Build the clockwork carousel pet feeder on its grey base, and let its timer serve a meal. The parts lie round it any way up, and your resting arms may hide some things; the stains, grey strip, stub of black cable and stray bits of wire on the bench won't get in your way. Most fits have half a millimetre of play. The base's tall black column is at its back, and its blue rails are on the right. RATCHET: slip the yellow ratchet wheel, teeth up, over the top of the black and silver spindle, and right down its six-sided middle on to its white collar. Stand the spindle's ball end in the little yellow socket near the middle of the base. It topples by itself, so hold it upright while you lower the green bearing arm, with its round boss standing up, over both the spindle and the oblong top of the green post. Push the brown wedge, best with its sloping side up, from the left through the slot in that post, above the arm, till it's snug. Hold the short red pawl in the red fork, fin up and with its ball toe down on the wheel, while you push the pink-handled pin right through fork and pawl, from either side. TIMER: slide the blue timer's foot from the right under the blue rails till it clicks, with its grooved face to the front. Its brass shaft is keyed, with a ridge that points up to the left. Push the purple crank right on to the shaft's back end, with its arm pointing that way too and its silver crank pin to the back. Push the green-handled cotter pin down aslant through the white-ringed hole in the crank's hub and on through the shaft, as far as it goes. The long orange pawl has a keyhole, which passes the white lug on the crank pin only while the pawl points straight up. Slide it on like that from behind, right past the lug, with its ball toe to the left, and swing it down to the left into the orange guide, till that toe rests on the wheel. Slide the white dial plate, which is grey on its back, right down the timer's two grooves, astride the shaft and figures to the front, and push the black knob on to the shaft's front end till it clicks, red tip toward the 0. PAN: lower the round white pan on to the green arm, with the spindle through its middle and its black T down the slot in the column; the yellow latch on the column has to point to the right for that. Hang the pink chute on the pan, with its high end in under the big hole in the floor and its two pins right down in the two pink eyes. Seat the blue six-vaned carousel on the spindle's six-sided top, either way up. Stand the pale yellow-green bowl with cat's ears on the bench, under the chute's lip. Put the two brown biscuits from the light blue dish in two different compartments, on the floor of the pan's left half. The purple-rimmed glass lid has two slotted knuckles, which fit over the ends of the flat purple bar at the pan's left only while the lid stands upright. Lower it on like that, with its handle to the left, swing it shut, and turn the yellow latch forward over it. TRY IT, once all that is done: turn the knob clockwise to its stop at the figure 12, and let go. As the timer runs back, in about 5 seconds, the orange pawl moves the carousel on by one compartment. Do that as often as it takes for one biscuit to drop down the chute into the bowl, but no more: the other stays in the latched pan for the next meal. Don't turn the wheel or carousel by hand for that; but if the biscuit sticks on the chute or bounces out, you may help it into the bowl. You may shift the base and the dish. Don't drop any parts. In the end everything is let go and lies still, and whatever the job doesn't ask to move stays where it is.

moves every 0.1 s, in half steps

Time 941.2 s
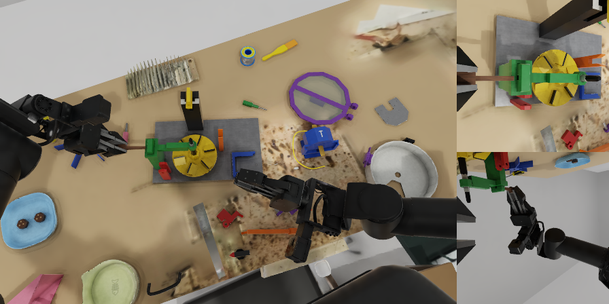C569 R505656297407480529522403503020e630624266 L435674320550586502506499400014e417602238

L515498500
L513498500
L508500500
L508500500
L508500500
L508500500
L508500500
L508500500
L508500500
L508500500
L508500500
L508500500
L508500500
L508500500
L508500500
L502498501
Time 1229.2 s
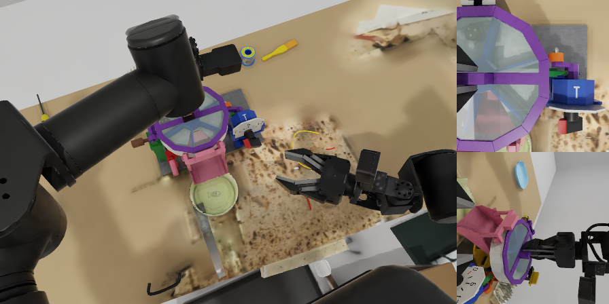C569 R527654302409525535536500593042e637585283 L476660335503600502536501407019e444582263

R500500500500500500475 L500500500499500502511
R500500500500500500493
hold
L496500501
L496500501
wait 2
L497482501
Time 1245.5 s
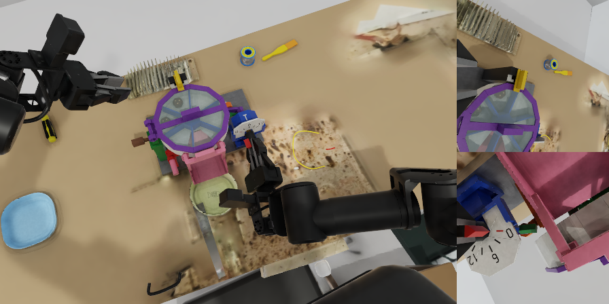C569 R516685330481509598549414518012e599639276 L443642342558571541558500418026e412595235

R500500500500500500489
R500500500500500500488
R500500500500500500488
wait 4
R500500500493500521490
R500500500486500540490
R502500501481500547490
R501500498483500549490e532502472
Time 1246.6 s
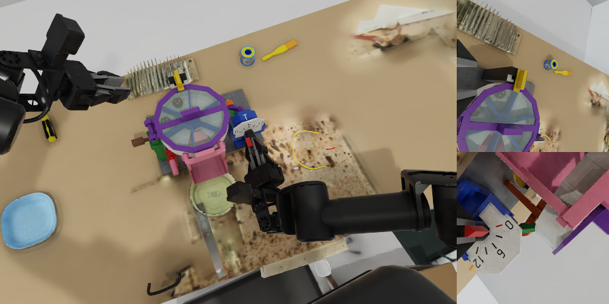C569 R515685330478513597570434525012e604639274 L443642342558571541558500418026e412595235

R501500498483500549490e528504471
R503502499483500549490
R503500499483500549490
R503500499481500548490
R501500498481500548490
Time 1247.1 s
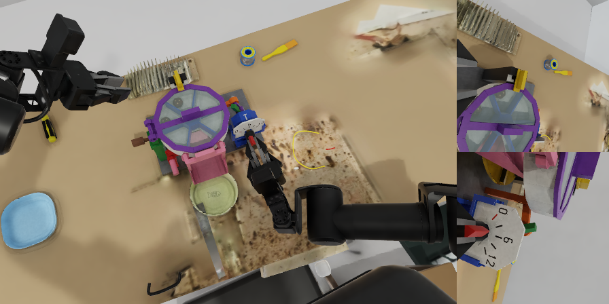C569 R515685330470518594591477533012e608640268 L443642342558571541558500418026e412595235

R501500498483500549490e501498503
R501500498483502549490e495498509
R498500499486500546490
R500500500483500547490
R500500500483500549490
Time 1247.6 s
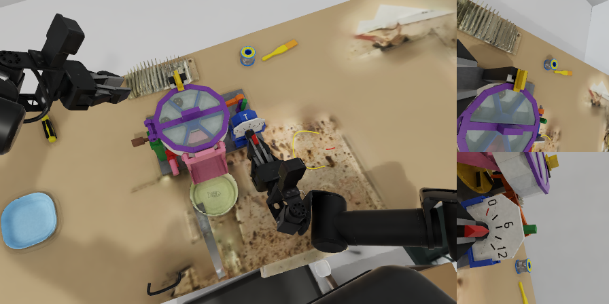C569 R515685330462518591591525533012e608641266 L443642342558571541558500418026e412595235

R501500498483500549490e485508500
R501500498483500549490e484506505
R498500499484500545490
R498500499483502547490
R499500497483502547490
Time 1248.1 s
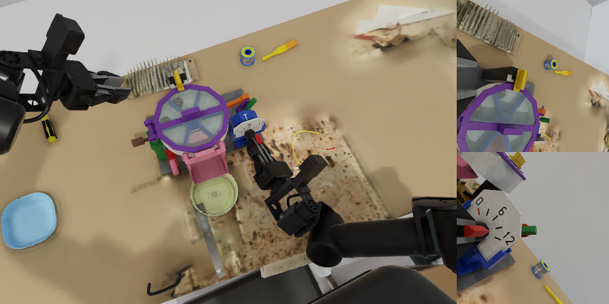C569 R515685330455513589569568525012e605643264 L443642342558571541558500418026e412595235

R501500498484500545490e491502503
R501500498485500541490e495498511
R499500497487500534490
R499500497489500528490
R500500500490500524490
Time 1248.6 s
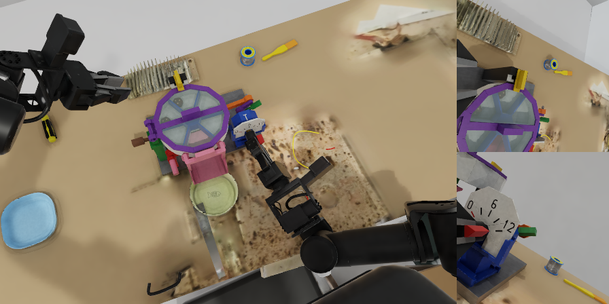C569 R515685330452508587543589516012e604644263 L443642342558571541558500418026e412595235

R500500500494500513490e500498506
Re498496512
hold
hold
hold
R501500498500500500520
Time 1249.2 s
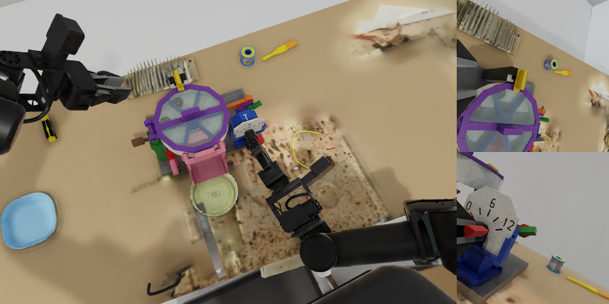C569 R515685330452508587540591514014e604644264 L443642342558571541558500418026e412595235

R501500498500500500520
R500500500500500500516
R500500500500500500505
hold
hold
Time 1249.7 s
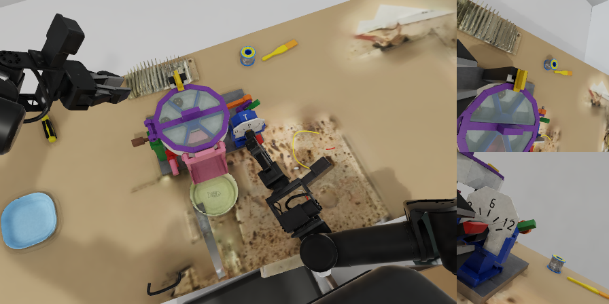C569 R515685329452508587540591514032e604644264 L443642342558571541558500418026e412595235

hold
hold
hold
R509498486
R515498471
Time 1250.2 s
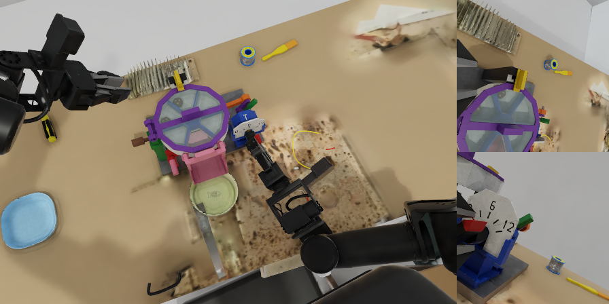C569 R516684328452507587539591514032e605643264 L443642342558571541558500418026e412595235

R524500455
R529500448e520492496
R518502468505500483500e503492518
R502500488511498466500
R499496504516500461500
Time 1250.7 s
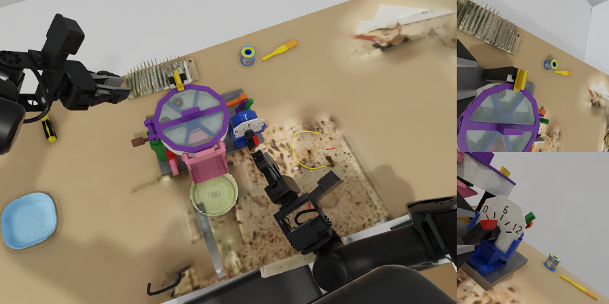C569 R520684320453511588554582518032e606642265 L443642342558571541558500418026e412595235

R499498502516498461500
R499500504514498460500
R501500504514500460500
R503500505516500461500
R501498504516500461500
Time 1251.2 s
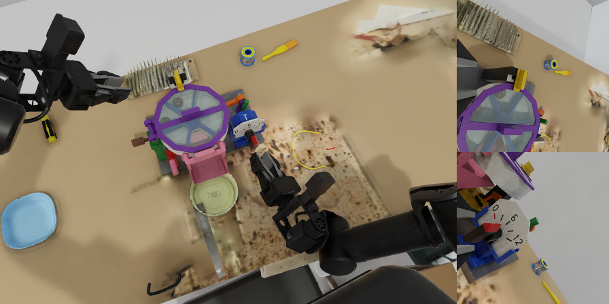C569 R519684320457516589579554528032e606639271 L443642342558571541558500418026e412595235

R502498507516500461500
R498494506514500462500
R501494504514500462500
R497492503516500463500
R497496501516500463500
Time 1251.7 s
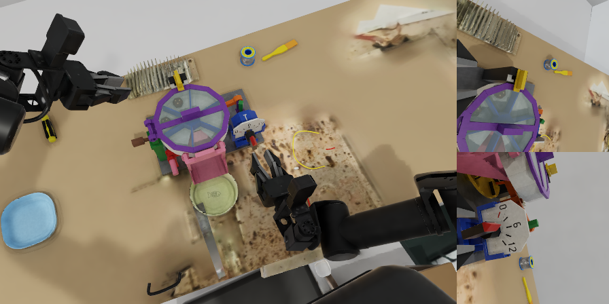C569 R519684320464518592593518533032e608636275 L443642342558571541558500418026e412595235

R497496501514500462500
R499498502514500462500
R496496501514498462500e505494504
R496496501514498462500e507498498
R500496500514500462500
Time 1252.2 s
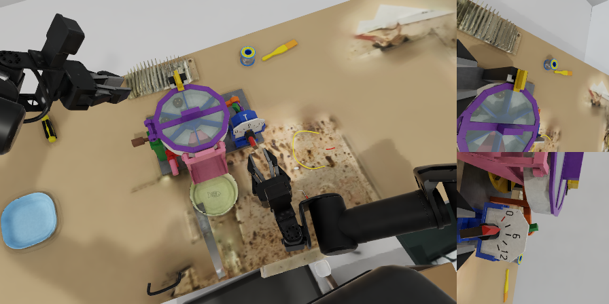C569 R518684320470518594592480533032e609634278 L443642342558571541558500418026e412595235

R500498500514500462500
R497496501516500463500
R494498500514500462500e494510492
R490498497513498464500e494514486
R497500497513500464500
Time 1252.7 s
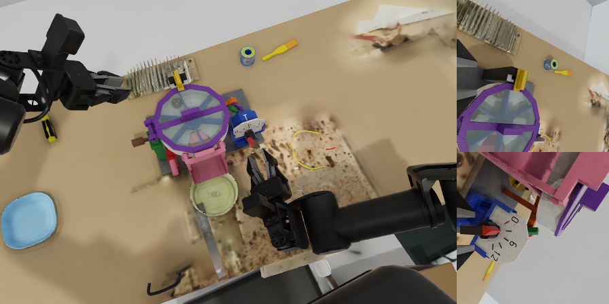C569 R519684320476515596578444528032e606635278 L443642342558571541558500418026e412595235

R497500497514500462500
R492498498514500462500
R492498498514498462500e483522480
R492498498513498464500e486526472
R501506496511502466500
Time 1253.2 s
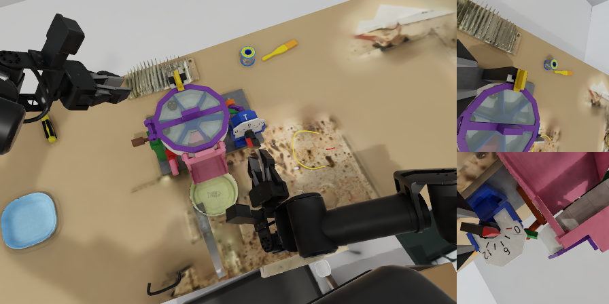C569 R518684320480510597552417519032e602638276 L443642342558571541558500418026e412595235

R497502497506502481500
hold
hold
hold
hold
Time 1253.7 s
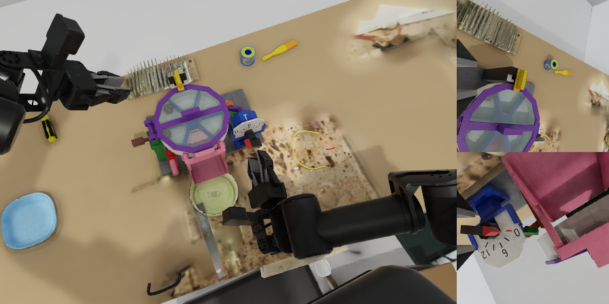C569 R518684320481509598548414517032e600639276 L443642342558571541558500418026e412595235

hold
hold
hold
hold
R495502515
R492502531
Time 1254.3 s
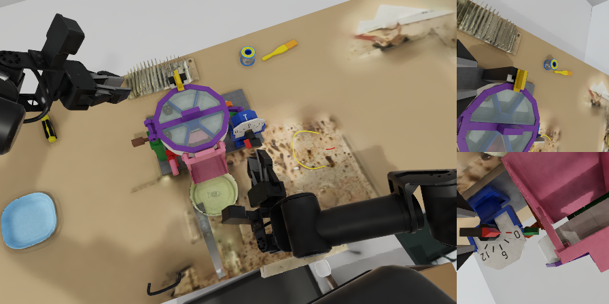C569 R517685321481510598548414518032e600639276 L443642342558571541558500418026e412595235

R492500539
R492500539e500508487
R492500533e503512478
R500506521
R499504510
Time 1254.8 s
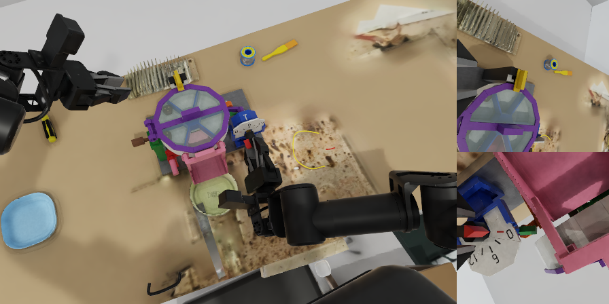C569 R516685329481509598548414517032e599640275 L443642342558571541558500418026e412595235

R499498504
R497496501
hold
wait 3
R500498500500498500468
R500500500500498500468
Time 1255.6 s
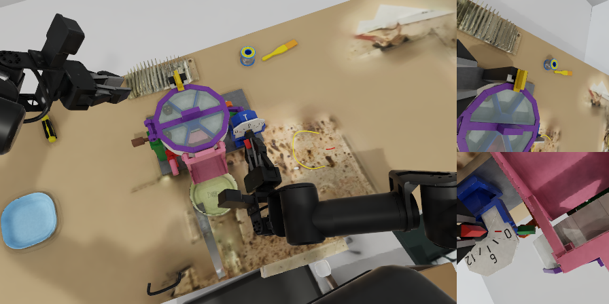C569 R515685329481509598548414518016e599640275 L443642342558571541558500418026e412595235

R502502501500500500481
R502502501500500500488
R502502501500500500488
R503502499500500500488
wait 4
R502502501492500518490
R502502501486500538490
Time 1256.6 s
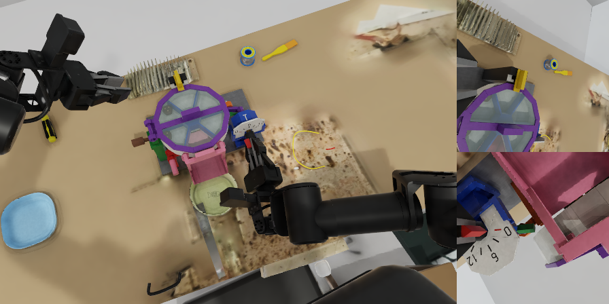C569 R515685330479510597556420520012e601640275 L443642342558571541558500418026e412595235

R503502499483500547490
R503502499481502548490e529502473
R503502499481502548490e525504474
R501504498481500548490
R500504500483500547490
